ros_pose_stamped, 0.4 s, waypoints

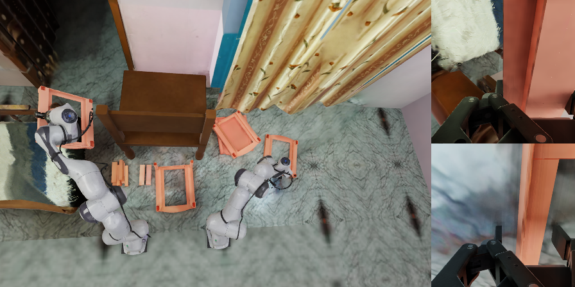R 401 -838 20, -5 -25 -97, 98 -21 0, 60. L 628 733 569, 30 67 -68, -10 73 68, 63. Camera -3 -4 1913, 33 -15 -93, -5 -99 14
right_pose: {position: {x: 0.4014, y: -0.8385, z: 0.0195}, orientation: {x: 0.773, y: 0.622, z: -0.097, w: 0.081}}
right_gripper: {position: 0.0595}
left_pose: {position: {x: 0.6284, y: 0.7333, z: 0.5686}, orientation: {x: 0.011, y: 0.917, z: 0.367, w: 0.157}}
left_gripper: {position: 0.0633}

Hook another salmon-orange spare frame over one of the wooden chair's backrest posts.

right_pose: {position: {x: 0.4025, y: -0.8389, z: 0.0174}, orientation: {x: 0.772, y: 0.623, z: -0.100, w: 0.080}}
right_gripper: {position: 0.0005}
left_pose: {position: {x: 0.6271, y: 0.7348, z: 0.5705}, orientation: {x: 0.004, y: 0.913, z: 0.377, w: 0.156}}
left_gripper: {position: 0.0235}
